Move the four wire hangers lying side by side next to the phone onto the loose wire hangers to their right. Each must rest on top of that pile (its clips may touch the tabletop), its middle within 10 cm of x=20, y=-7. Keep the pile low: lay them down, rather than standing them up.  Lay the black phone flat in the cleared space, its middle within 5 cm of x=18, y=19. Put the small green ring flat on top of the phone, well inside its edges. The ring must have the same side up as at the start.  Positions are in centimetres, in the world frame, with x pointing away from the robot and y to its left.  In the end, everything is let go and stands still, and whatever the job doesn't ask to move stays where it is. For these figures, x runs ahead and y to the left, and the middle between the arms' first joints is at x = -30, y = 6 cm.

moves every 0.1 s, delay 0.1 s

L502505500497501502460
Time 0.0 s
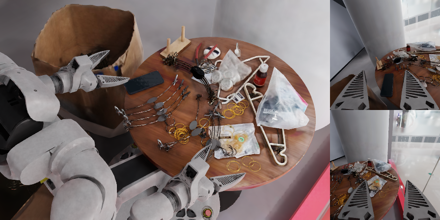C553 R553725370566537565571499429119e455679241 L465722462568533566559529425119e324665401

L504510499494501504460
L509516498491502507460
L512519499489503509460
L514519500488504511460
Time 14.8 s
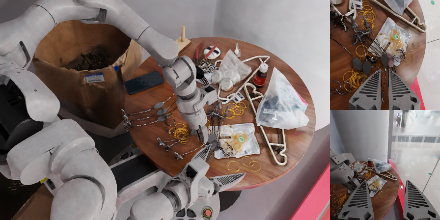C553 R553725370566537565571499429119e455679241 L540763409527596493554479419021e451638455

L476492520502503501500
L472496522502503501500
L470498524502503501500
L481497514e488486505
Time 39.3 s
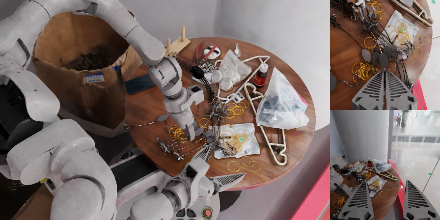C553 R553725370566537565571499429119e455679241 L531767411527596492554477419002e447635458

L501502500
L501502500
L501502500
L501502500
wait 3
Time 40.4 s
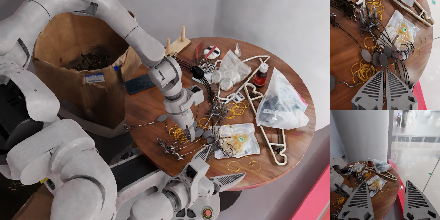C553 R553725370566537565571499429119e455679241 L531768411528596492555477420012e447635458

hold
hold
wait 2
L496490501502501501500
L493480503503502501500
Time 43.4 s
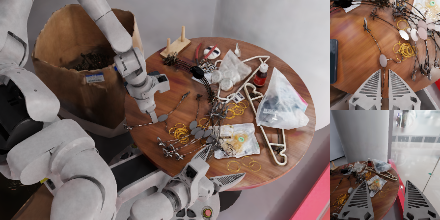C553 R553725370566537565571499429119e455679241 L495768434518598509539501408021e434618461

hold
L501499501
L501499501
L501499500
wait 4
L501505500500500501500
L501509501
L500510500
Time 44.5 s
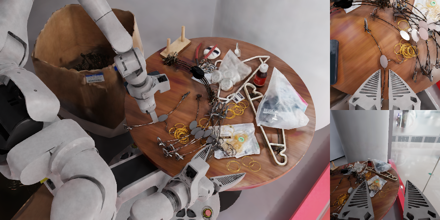C553 R553725370566537565571499429119e455679241 L496769435518598509539501408021e434619461

L499510499500500502500
L499509500
L499508500
L499505500
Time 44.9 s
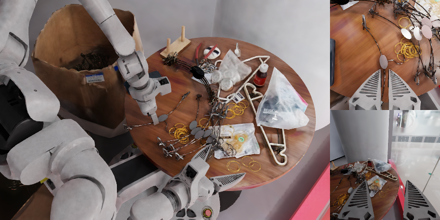C553 R553725370566537565571499429119e455679241 L496772435517598509539502408021e437621460

L499505500499499501500
L500506500
L499505500e506499496
L498504499e506498496
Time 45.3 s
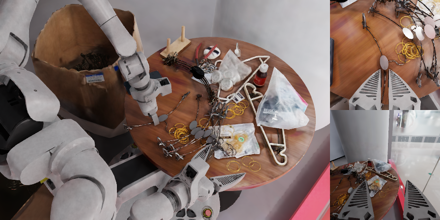C553 R553725370566537565571499429119e455679241 L496774435516598508540501408021e438622460

L501502501
hold
hold
hold
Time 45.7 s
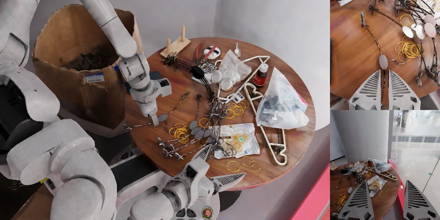C553 R553725370566537565571499429119e455679241 L496775435516598508540501408021e439621459

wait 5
L500500500500500500478
L500500500500500500478
L500500500500500500495
hold
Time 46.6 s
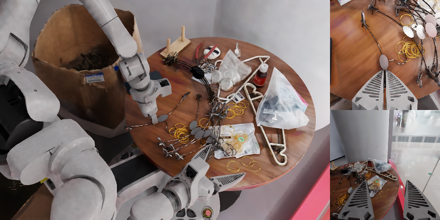C553 R553725370566537565571499429119e455679241 L496775435516598508540501408003e439621459

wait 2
L500490500
L500479500
L500468500
L499462501
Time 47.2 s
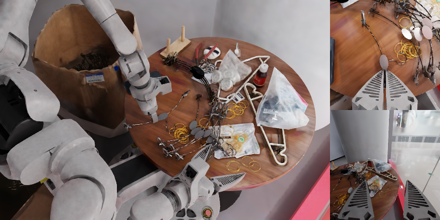C553 R553725370566537565571499429119e455679241 L496770434516598508541501409003e437618459

L500468502
L500477503
L499488501
L499495500
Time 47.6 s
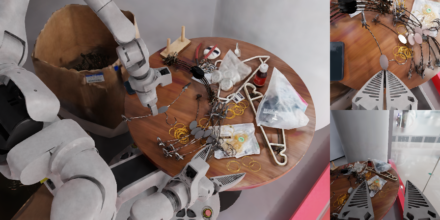C553 R553725370566537565571499429119e455679241 L496760435516598508541501409003e433611458

L498498500
L498499500
L498499500
L498499500
L498499500
L498499500
L499499500
hold
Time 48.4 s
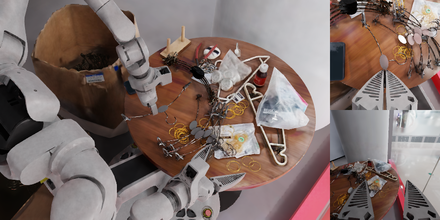C553 R553725370566537565571499429119e455679241 L496759435516598508540501408003e432610458

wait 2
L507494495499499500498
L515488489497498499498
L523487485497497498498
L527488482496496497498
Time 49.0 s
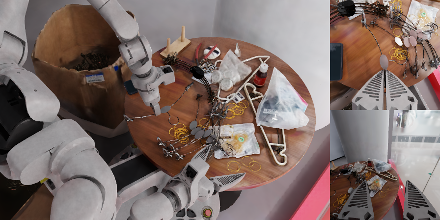C553 R553725370566537565571499429119e455679241 L500756431516598506542499409001e433610457

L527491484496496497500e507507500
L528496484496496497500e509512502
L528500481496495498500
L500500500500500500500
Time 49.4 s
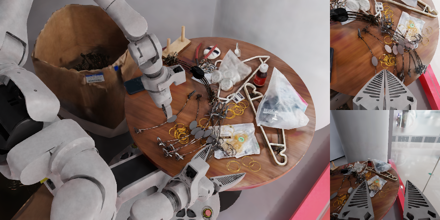C553 R553725370566537565571499429119e455679241 L511752424520598501545492411000e436611456

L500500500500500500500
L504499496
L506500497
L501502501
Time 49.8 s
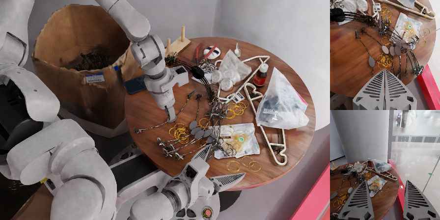C553 R553725370566537565571499429119e455679241 L512751423520598501545491411000e437611456

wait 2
L498508505501498501522
L495515509502498501522
L492522513503498502516
L491524513503498503500
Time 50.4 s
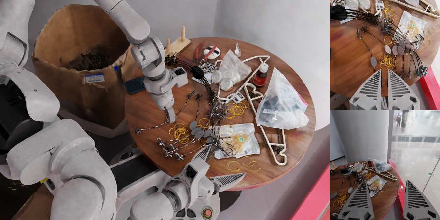C553 R553725370566537565571499429119e455679241 L511755425519598503547493412020e438613456

L493521512502498502500
L495517510502498501500e503513504
L496514508502498501500
L496512507
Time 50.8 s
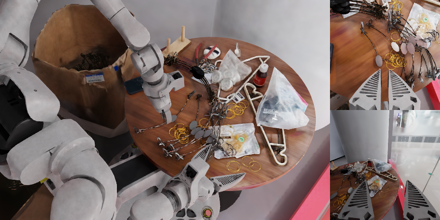C553 R553725370566537565571499429119e455679241 L507763429516599506549498413021e440617457

L497509507502499501500
L498508505
L499506504
L499505504
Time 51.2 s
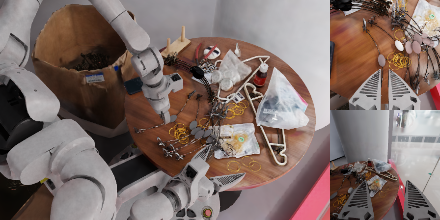C553 R553725370566537565571499429119e455679241 L506766431514599508550500413021e441619457

L500505504501499500500
L500506503
L500506504
L500504504501499500500
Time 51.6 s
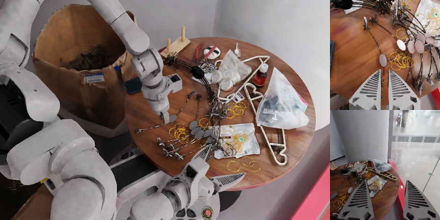C553 R553725370566537565571499429119e455679241 L505768432514599509550501414021e442620457

L501502502
hold
hold
hold
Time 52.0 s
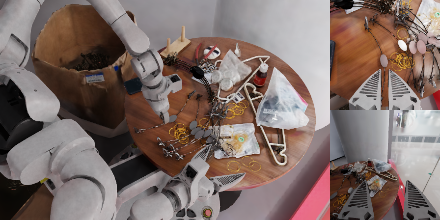C553 R553725370566537565571499429119e455679241 L505768433514599510551501414021e442621457

hold
hold
L500506501
L501510501
L501510500
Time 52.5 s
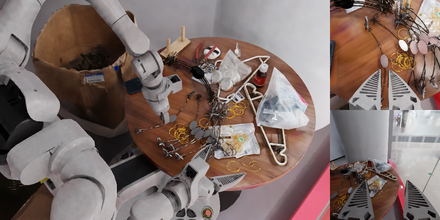C553 R553725370566537565571499429119e455679241 L505770433514599510551502414021e442622457

L502509498
L502508499
L502507499
L501503499
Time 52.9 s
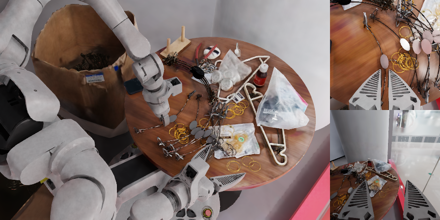C553 R553725370566537565571499429119e455679241 L506773433514599510551502414021e444624457

L501503499
L502505499
L502504499
L501503499
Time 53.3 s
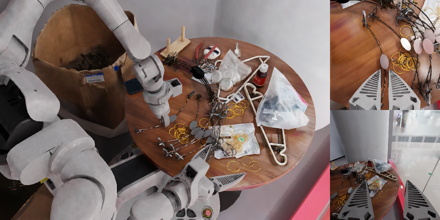C553 R553725370566537565571499429119e455679241 L506774433514599510551502414021e444625457

L501503499
L502502499
L502501499
hold
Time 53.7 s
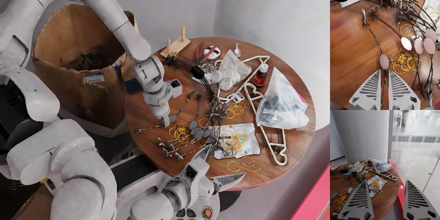C553 R553725370566537565571499429119e455679241 L506775433513599510551502414021e445626457

hold
hold
hold
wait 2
L500500500499500501479
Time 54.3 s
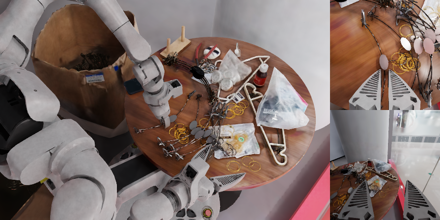C553 R553725370566537565571499429119e455679241 L506775433514599510551501414021e445626457

L500500500499500501479
L498500499
L498500497
L498500497
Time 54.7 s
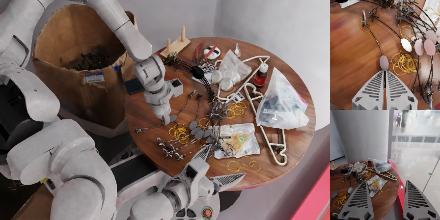C553 R553725370566537565571499429119e455679241 L507775434514599510551501414003e445625457

L498500497
L498489497
L498479498
L499468501
L499462502
L500468502
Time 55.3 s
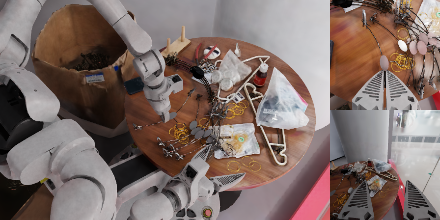C553 R553725370566537565571499429119e455679241 L506767433513599508551501414003e442621457

L500477503
L499489501
L499495501
L498498500
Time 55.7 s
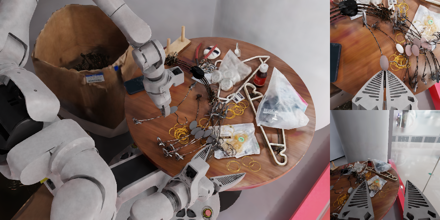C553 R553725370566537565571499429119e455679241 L507760433514599509551501414003e439615457

L498498500
L498498500
L498499500
L498499500
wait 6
L507494493499499499498
L515488487497499497498
L523487483496498496498
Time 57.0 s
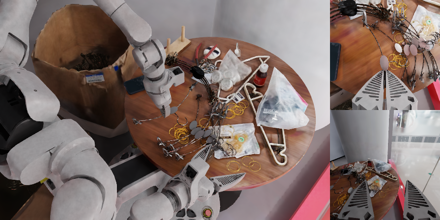C553 R553725370566537565571499429119e455679241 L507758431514599508551500414003e439615456

L527488480495498496498
L529490479495498496498
L528495478495498496498
L529498477495498496498e509517502
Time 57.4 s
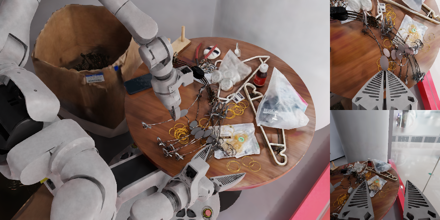C553 R553725370566537565571499429119e455679241 L518753423519598502553491415003e441615455

L530500476495497496498e510521503
L519504486497497498498
L519508485497498497498
L525509481495498496498
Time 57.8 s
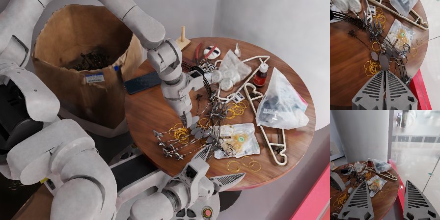C553 R553725370566537565571499429119e455679241 L527752415523597497554484417003e445620455

L527510479494498496498e510525502
L520515487497498497498e509528502
L509522493
L506520495
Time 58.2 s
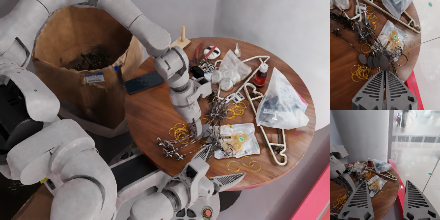C553 R553725370566537565571499429119e455679241 L536755408528596492554477419003e449627455

L506514497
L505512499
L504511500e501514502
L503510500e500514503
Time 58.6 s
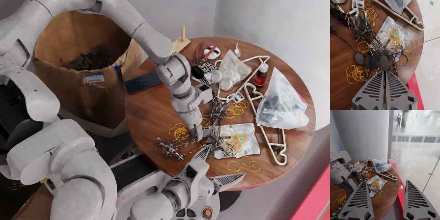C553 R553725370566537565571499429119e455679241 L537760407528596492555477419003e451631454

L500509501
L501507502
L502507503
L502507502
